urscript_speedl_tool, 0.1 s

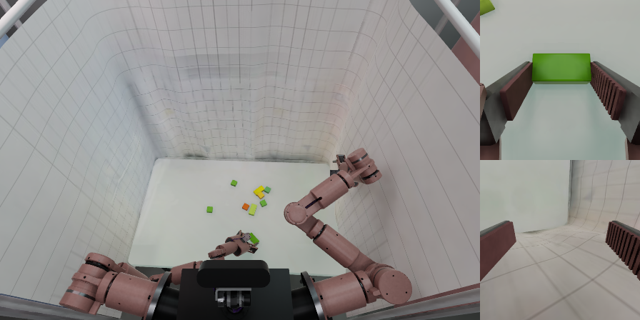R 388 1008 606, -2 83 55, 2 -55 83, 81. L 42 1322 420, 45 79 41, 67 1 -74, 56. Camera 1340, -1 83 55, 100 1 0

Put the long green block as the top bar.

speedl(in_tool([0.000, 0.000, 0.000, 0.00, 0.00, 0.00]), a=5) # right
rq_move(0) # right
speedl(in_tool([0.000, 0.000, 0.000, 0.00, 0.00, 0.00]), a=5) # left
rq_move(113) # left
